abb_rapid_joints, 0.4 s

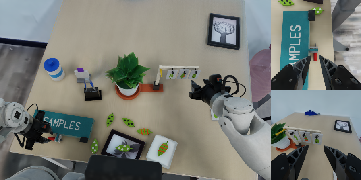R joints -86 -21 73 -124 80 34 -22, 465 -214 182, 74 30 -60, 33 -94 -6, 45. L joints 156 -17 -131 -116 1 7 -66, 220 353 48, -1 -26 -97, -100 4 0, 24. Camera 20 -25 988, 43 6 -90, 13 -99 0
T_ROB_R: MoveAbsJ [-86.4,-21.5,73.3,-123.6,79.8,34.3,-22.2], vmax, fine, tool0;
T_ROB_R: g_MoveTo 45.3;
T_ROB_L: MoveAbsJ [155.8,-17.3,-130.5,-116.1,0.9,6.9,-65.9], vmax, fine, tool0;
T_ROB_L: g_MoveTo 24.1;

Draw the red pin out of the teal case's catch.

T_ROB_R: g_MoveTo 44.2;
T_ROB_L: MoveAbsJ [155.9,-16.0,-128.2,-114.8,0.7,6.5,-63.5], vmax, fine, tool0;
T_ROB_L: g_MoveTo 23.6;
